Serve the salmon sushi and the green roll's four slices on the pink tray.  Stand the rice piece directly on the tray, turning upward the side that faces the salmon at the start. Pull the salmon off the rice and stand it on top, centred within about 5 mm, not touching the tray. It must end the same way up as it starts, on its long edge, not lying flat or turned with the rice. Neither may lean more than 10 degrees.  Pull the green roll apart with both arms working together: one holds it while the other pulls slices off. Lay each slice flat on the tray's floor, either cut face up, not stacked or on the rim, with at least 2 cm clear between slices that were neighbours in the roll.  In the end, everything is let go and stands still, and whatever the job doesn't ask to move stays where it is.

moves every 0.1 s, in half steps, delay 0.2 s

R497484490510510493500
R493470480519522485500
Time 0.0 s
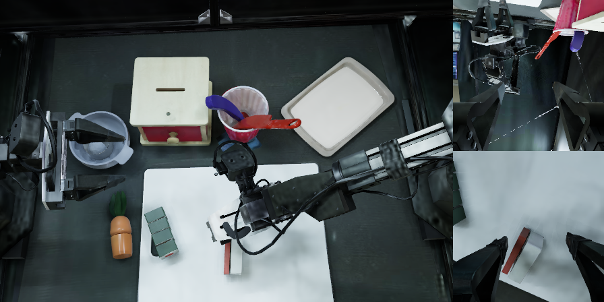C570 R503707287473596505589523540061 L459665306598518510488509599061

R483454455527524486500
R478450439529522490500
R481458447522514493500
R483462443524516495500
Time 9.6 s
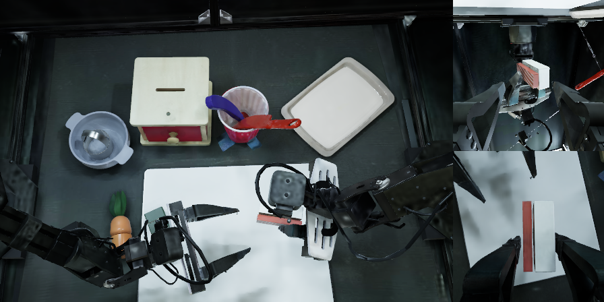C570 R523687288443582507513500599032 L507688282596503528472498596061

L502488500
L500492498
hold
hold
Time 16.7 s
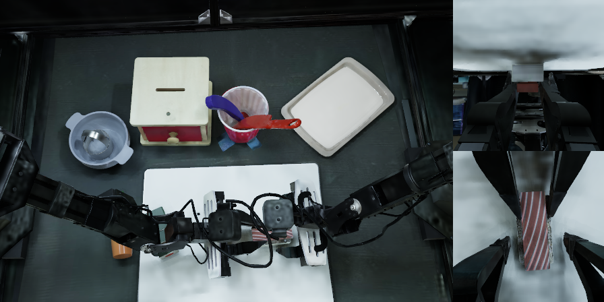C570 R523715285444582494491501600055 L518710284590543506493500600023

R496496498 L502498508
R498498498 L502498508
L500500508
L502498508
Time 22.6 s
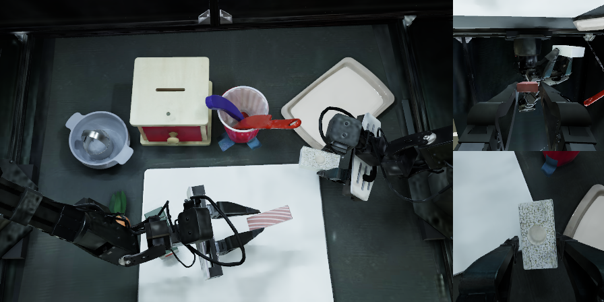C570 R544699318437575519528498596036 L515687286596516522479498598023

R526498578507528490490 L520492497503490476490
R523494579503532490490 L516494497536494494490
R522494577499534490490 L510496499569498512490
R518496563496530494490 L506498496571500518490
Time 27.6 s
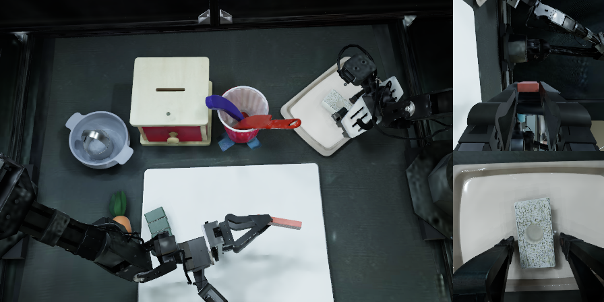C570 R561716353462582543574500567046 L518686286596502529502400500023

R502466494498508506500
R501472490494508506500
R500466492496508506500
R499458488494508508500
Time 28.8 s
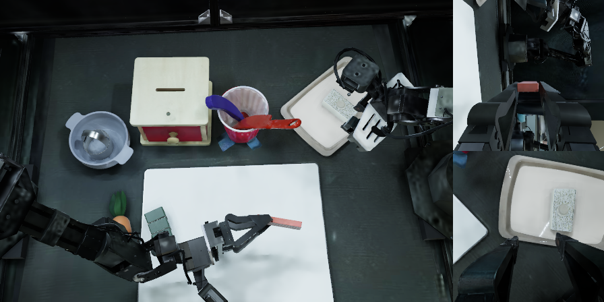C570 R558695336462587532560497580037 L518686286596502529502400500023

R444452437496476508500
R455460451498482508500
R455460451498482508500
R449460443495482510500
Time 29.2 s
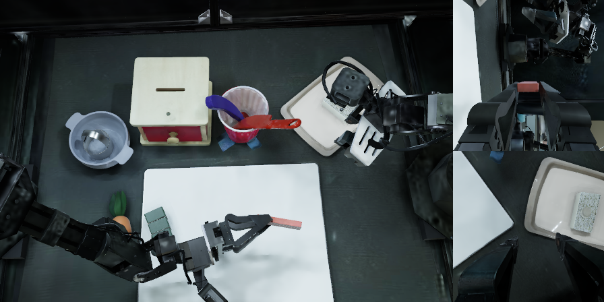C570 R552690327459588525550499587037 L518686286596502529502400500023

R444456433495480510500
R455466447498484508500
R453466447498484508500
R449466441500484508500
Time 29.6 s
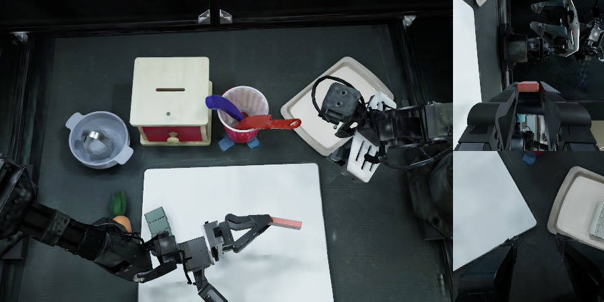C570 R546685318455587518540502591037 L518686286596502529502400500023

R444464429499482510500
R455468443499484510500
R457472441499486510500
R456472435499486510500
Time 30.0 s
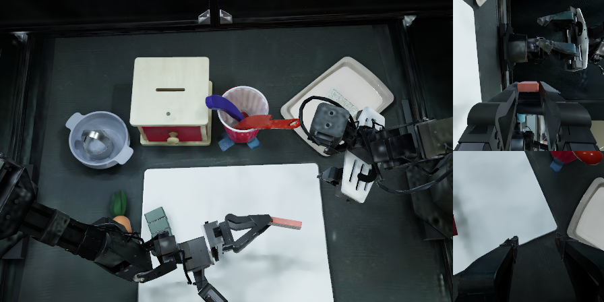C570 R540682308452586514532503595037 L518686286596502529502400500023

R451470419501480510500
R460472438501484510500
R462478438503486510500
R462484430505486510500
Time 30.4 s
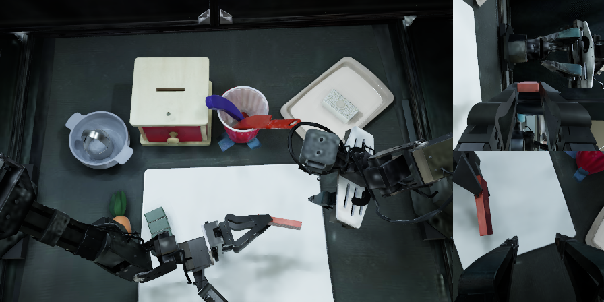C570 R535680298449585510523502597037 L518686286596502529502400500023

R461484420505482510500
R468482438503486510500
R468498466500492508500
R465508486498498506500
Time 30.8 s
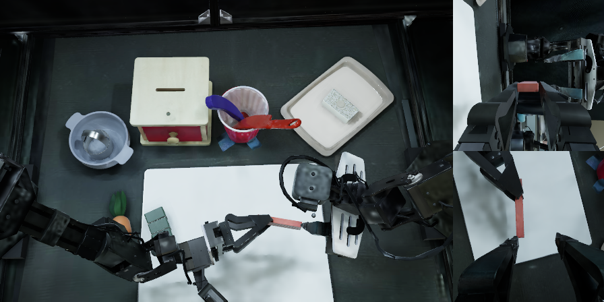C570 R531680287446583509515499599037 L518686286596502528502400500023

R464512494498500506500
R468510498498500506500
R472502496498500506500
R474500496496500506500
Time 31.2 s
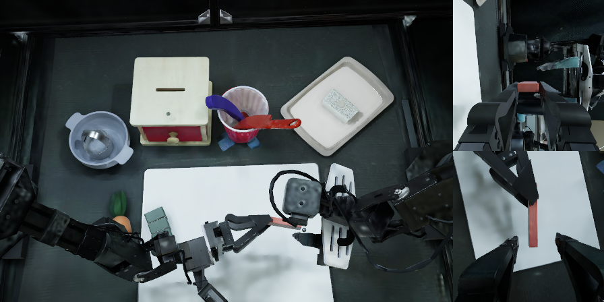C570 R528684285445583509513498599037 L518686286596502528502400500023

R476498497496500506500
R476498497496500506500
R476498497498500506500
R476498499498500506500
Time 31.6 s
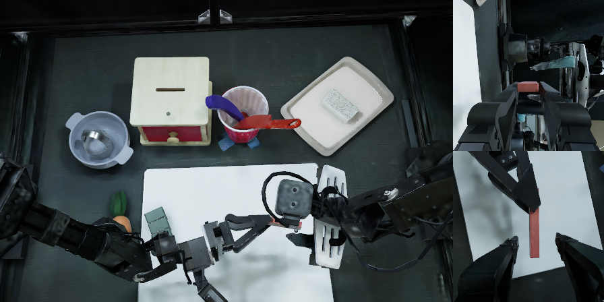C570 R526687285445583509513498599037 L518686286596502528502400500023

R478496497498500506500
R482490497496500506500
R484486495496500506500
R486486495496500506500
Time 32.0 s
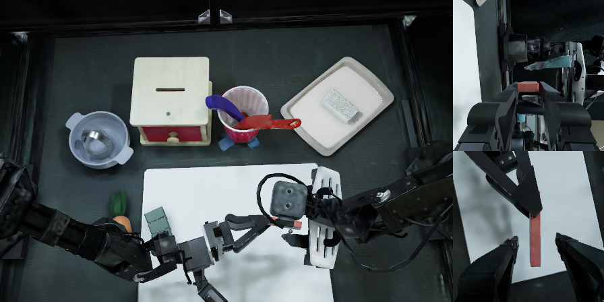C570 R524689285445583509513498599037 L518686286596502528502400500023

R488486495498500506500
R488488495
R488488495
R492490496
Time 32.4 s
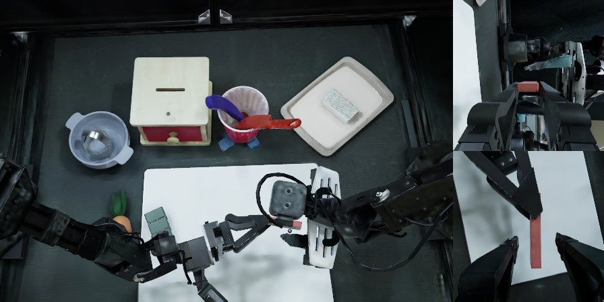C570 R524688285444583509513499599037 L518686286596502528502400500023

R496492498
R498496500
hold
hold
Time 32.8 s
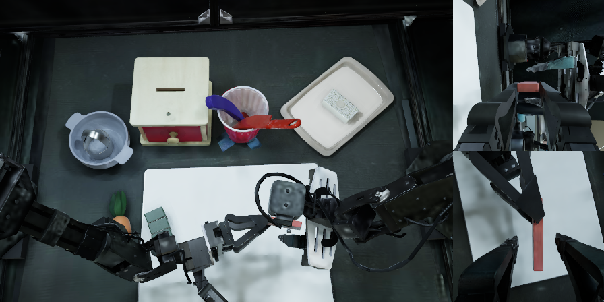C570 R523687285443582508513499599037 L518686286596502528502400500023

hold
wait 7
R498500500500500500463
R500500500500500500463
R500500502500500500477
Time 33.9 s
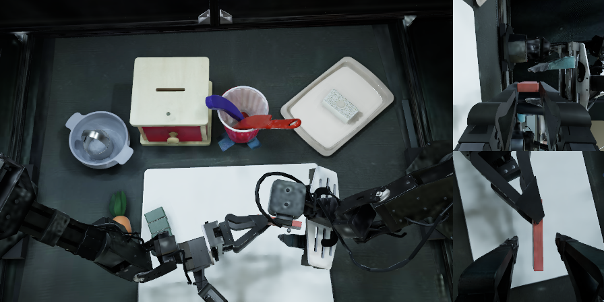C570 R523687285443582508513500599030 L518686286596502529502400500023

R500500502500500500492
R500502500500500498492
R500502500500500500492
L500500500500500500514
L500500500500500500513
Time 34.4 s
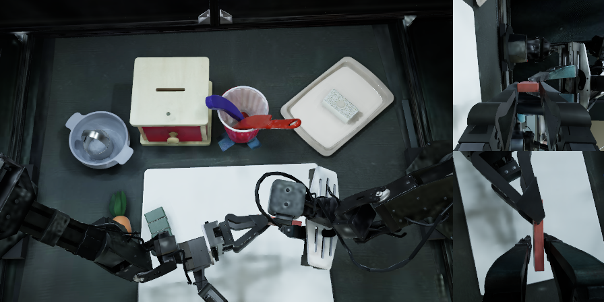C570 R522687285443582508513500599009 L518686286596502529502400500023

L500502500500500500510
hold
hold
hold
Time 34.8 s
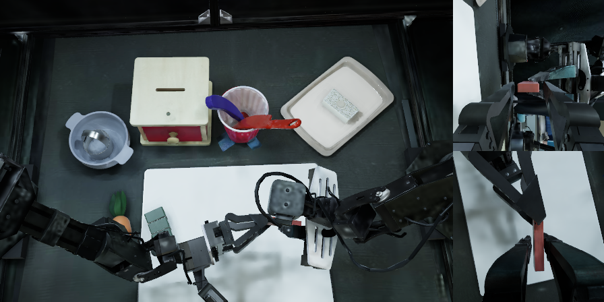C570 R522687285443581508513500599009 L518686286596502529502400500035

hold
R510504499 L490500497500500500525
R518502499 L480502495500500500525
R540502494 L455500485500500500514
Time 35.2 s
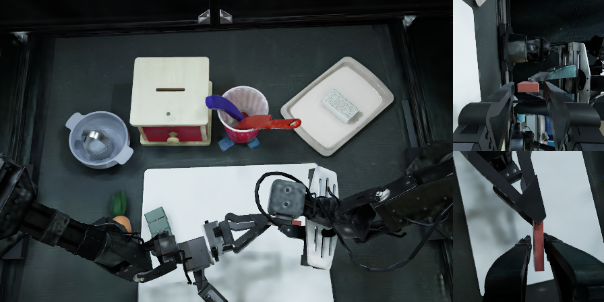C570 R522687285442581508514500599009 L518686286596502529502400500041

R561502489 L433498480
R555504519498504500492 L439490482494502504500
R541506552494510502492 L453484489488504507500
R530506578490516501492 L462488498485504511500
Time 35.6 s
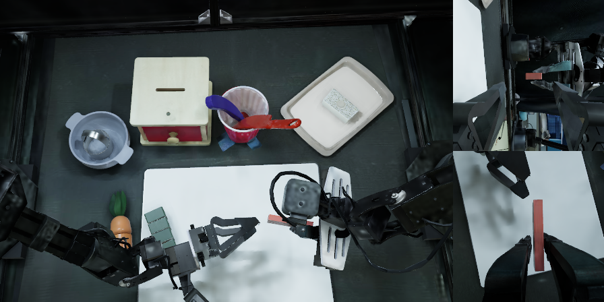C570 R528686285442581508515501599009 L511687283596503528503400499060

R529506586492518502492 L466492504483506515500
R533508582494518502492 L470496504483506517500
R536508578494518502492 L472496504481508519500
R525508554496514502492 L478500507487504513500
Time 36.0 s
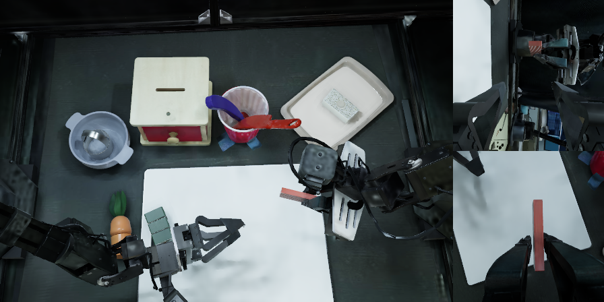C570 R533686297441580509524506597009 L505686282596512525510401507060

R527512554498516500492 L477504513487504515500
R531514558500516498492 L473508516485506519500
R538514574500520498492 L471508520481506523500
R540516578500522496492 L471508520481506525500
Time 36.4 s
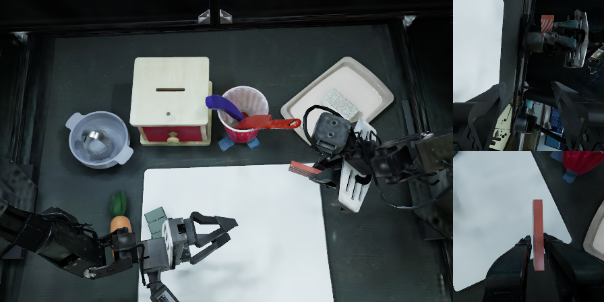C570 R537686308440579513533509594009 L502686282596523519520403516060

R542520577500522494492 L467510520480506527500
R542520571498522494492 L467512518481506525500
R542522571500524494492 L467512518481506525500
R544526571500524492492 L465516518482506527500
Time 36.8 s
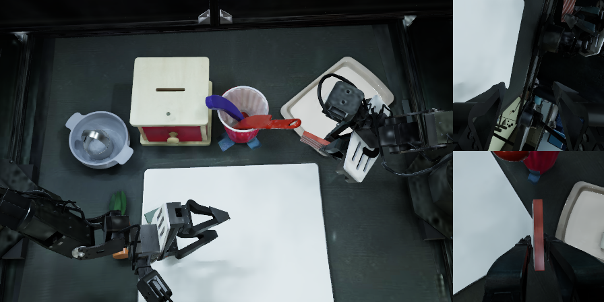C570 R543687321443580522546508589009 L497687284592538511534410526060

R542524567502522492492 L465516518482506527500
R542528567501522490492 L463516516482506527500
R542530567503520490492 L463516516482506527500
R542534567501522490492 L463512516482506527500
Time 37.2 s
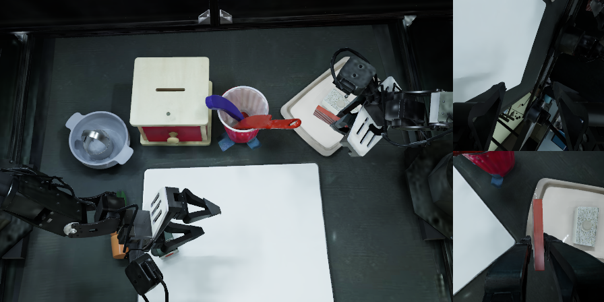C570 R550690334449581530558506581009 L492689286585552502548419534060

R542538565502522492492 L463514516482506527500
R542542565502522494492 L465508516482506527500
R542544565502520496492 L467508514484506527500
R530558542500514496492 L465502516480508529500
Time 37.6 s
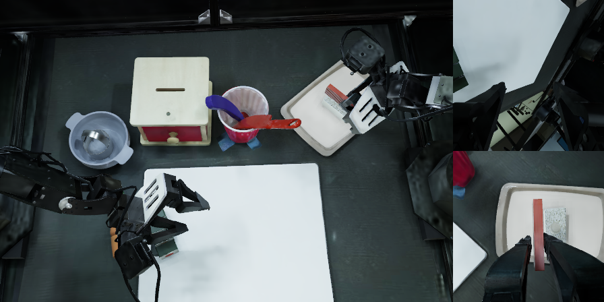C570 R556694347457581539569502572009 L486691288576565493562432539060

R515572517498506496492 L459500516478510533500
R504556496 L457498518474510537500
R504532492500494496492 L455502517474510539500
R506514492500496496492 L457502514476510537500
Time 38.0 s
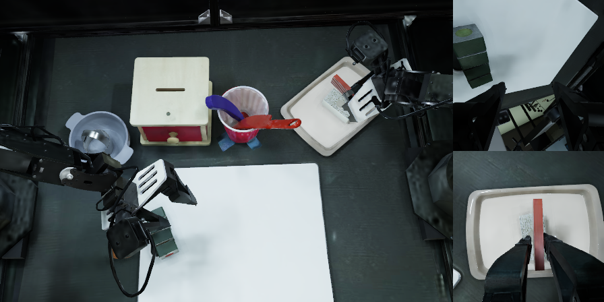C570 R560702354461581544576502565009 L479692290561577481576451543060

R506512492 L457506512476510539500
R504512492 L460514506476512541500
R504512492 L464520504474510541500
R504508492 L470530494476510535500
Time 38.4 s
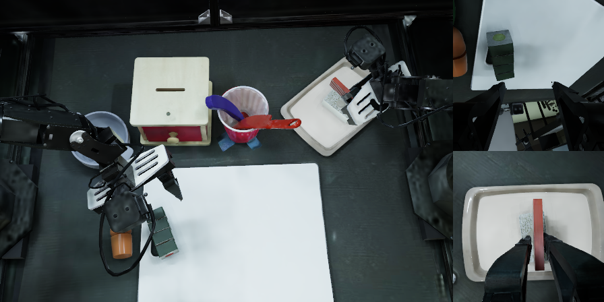C570 R560703354460581544575501566009 L471692292541585466587476544060

R502504496 L479534489478508531500
R502504498 L489524489485504519500
L499520488491502510500
L505518488
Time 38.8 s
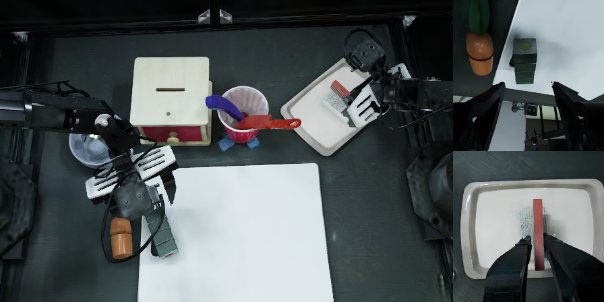C570 R561705354461581543575501566009 L466697292522586454591499541060

L507520486
L507518484
L503518484
L499518482
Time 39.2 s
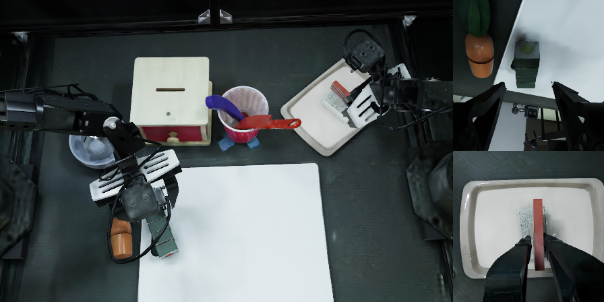C570 R561705353461582543575500567009 L466700291520586453591501542060

L497518482
L497520482
L493516486
L493510490
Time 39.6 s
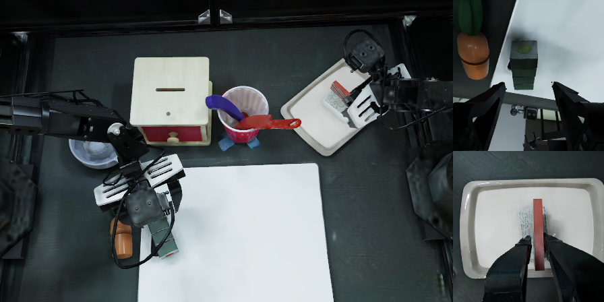C570 R561705353461582543575500567009 L468702289521586453591501542060

L490510491
L490508491
L492508492
L490508491
L494504494
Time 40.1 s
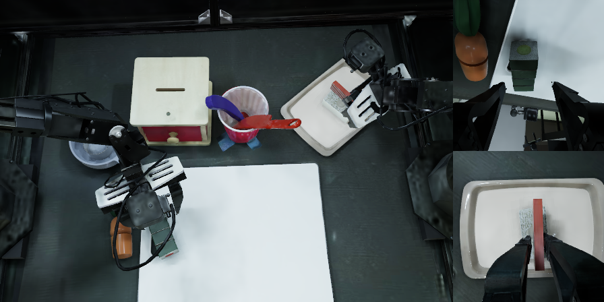C570 R561705353461582543574500567009 L468703289521586453591501541060

L496502496
L498502498
hold
hold
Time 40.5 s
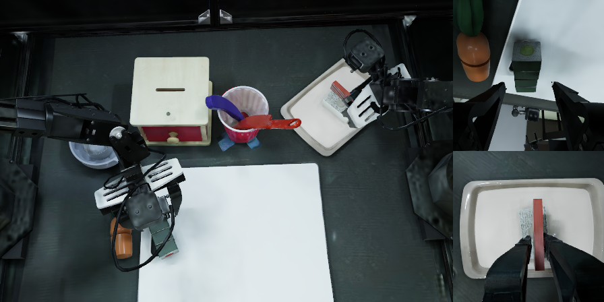C570 R561705353461582543575500567009 L467703288520585452591502541060

hold
R500514500500494500492 L498514492
R496526498500488500492 L501528488
R498530498500490500492 L507540480
R500526500 L511544479
R502516500 L509534482
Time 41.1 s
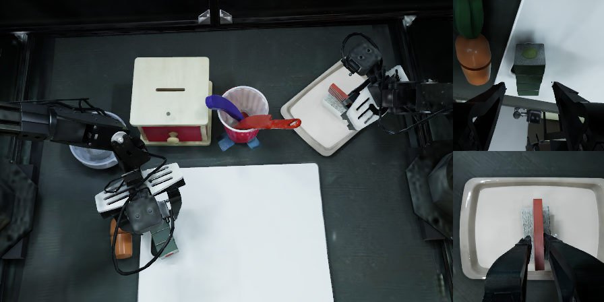C570 R560707353459582541572501569009 L467707287519585451592503540060

R504508500502496496492 L505520488
R504504500504496496492 L504508496
hold
hold
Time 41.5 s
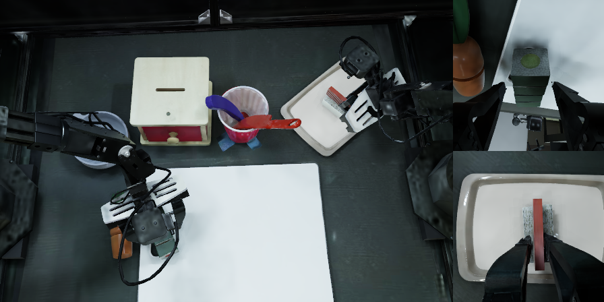C570 R560710353459582540571502570009 L468712284519585452592503540060

hold
hold
hold
R500502498500500500517 L500500502500500500465
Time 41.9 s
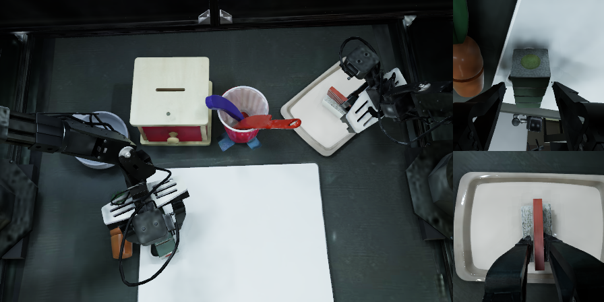C570 R561710353459582541571500570009 L468712283519585452591503540060

R500500502500500500517 L500500500500500500465
R498498500500500500514 L500500500500500500478
L500500502500500500490
L500500502500500500490
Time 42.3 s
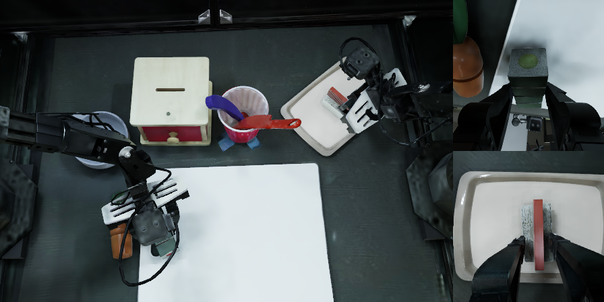C570 R561710353460582541571500570023 L468712283519585452591502540035

L500500502500500500490
hold
R498488502500498502507 L500490502
R498478502500500502507 L500480500
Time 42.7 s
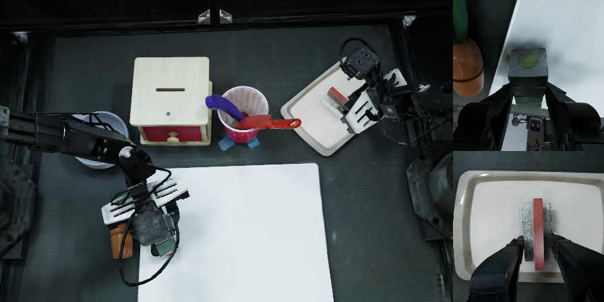C570 R561710353460582541571500570025 L468712283519585452591502540035

R502466506502504502519 L502456500
R500456500496506504515 L506456500
R498434496496508506509 L512442503
R489436481497498510512 L525458509504484500490
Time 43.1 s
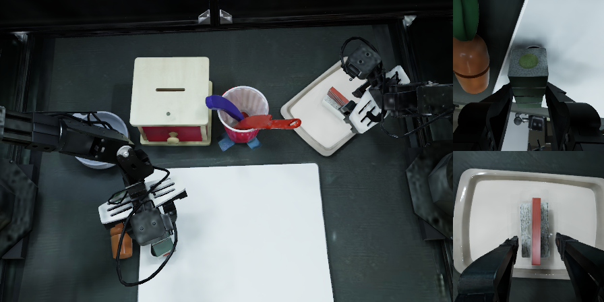C570 R562707353460582541569496573041 L467710283517586451592504540035

R482442471499486514511 L539470516508468504490
R468470462507474516506 L553486519510460505490
R464490458511472521500 L563492520512460503490
R457510445513468525500 L571494520512458501490
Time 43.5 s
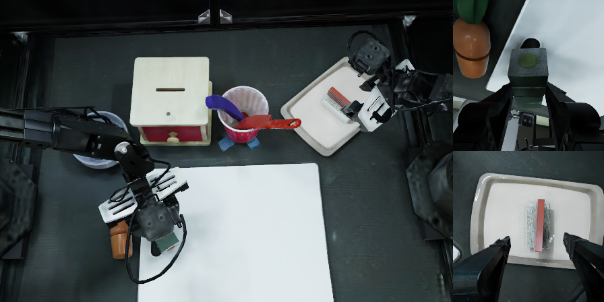C570 R561698349455580539564498577055 L469706285519588456585507552035

R457518439514466529500 L575492520512458501490
R458522433510466529500 L581488521510458497490
R460524430508466527500 L581488519510458495490
R475518452505480518500 L559486511508474494490
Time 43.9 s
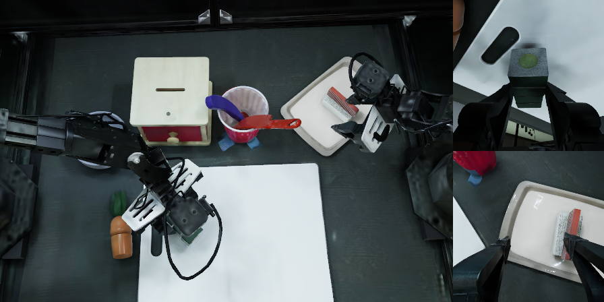C570 R554699340436569534548501588056 L479707288526591468568506573035

R477516453503480516500 L561486514506474492490
R473516444503476520500 L567484516506466492490
R479514453501480514500 L557486515504474492490
R479510447501480516500 L559484513505474490490
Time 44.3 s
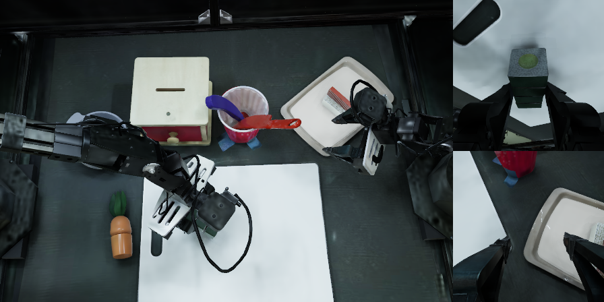C570 R548702330424560525533503594056 L489707291531592478551503586035

R478510439503476518500 L567484518505466488490
R483508449503480514500 L557484513505474488490
R481506449503480514500 L559482515505474486490
R477508443505478516500 L565484518503466486490
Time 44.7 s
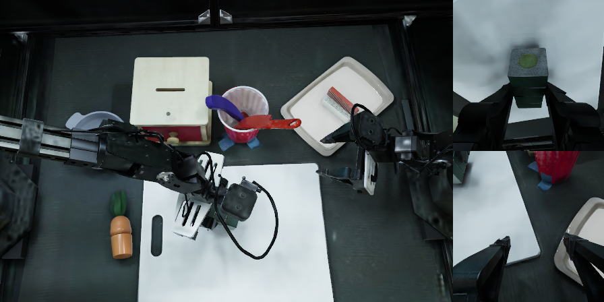C570 R544704320415551513518505598056 L497708294536592487533501594035

R483506453505482514500 L553482515503476488490
R481506455505482514500 L553480515501476486490
R473508452505480514500 L557478517499468482490
R459510446507478518500 L559478519497464480490
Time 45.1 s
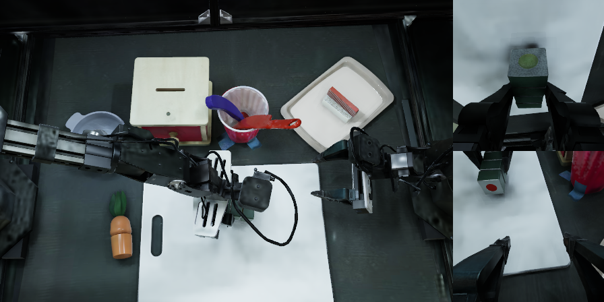C570 R540705310410544503505504600056 L503708296541591495516499599035

R451510447507480518500 L555476515497470480490
R464504470505490512500 L542476508499484484490
R465504488504496508500 L530486504501494488490
R462506498 L522494499501500490490
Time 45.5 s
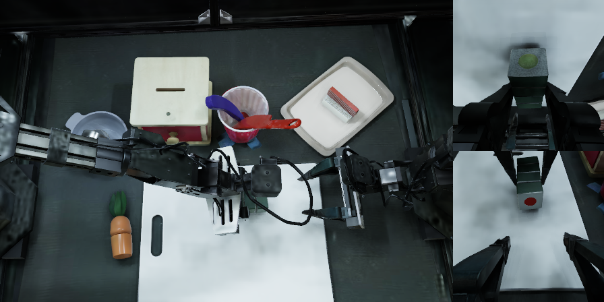C570 R534708301407536493493501600056 L510709299547588502495501600035

R462510502 L520496499500500492490
R468508502 L516498499500500494490
R476504503 L514494499500500494490
R482502505 L514490501500500492490
